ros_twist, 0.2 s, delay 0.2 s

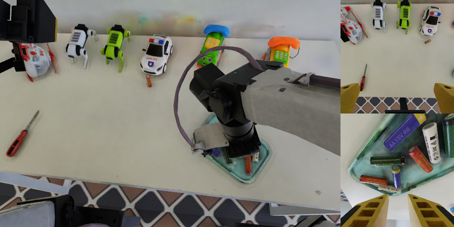R 212 -136 62, 7 -31 -95, 98 22 0, 23. L 276 274 313, 45 -1 -89, 1 -100 2, 94. Camera 36 -1 545, 44 7 -89, 9 -100 -4

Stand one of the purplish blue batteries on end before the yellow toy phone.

right_twist: {linear: {x: 0.001, y: -0.002, z: 0.000}, angular: {x: -0.01, y: -0.02, z: -0.01}}
right_gripper: {position: 0.022}
left_twist: {linear: {x: 0.000, y: 0.000, z: 0.000}, angular: {x: 0.00, y: 0.00, z: 0.00}}
left_gripper: {position: 0.094}
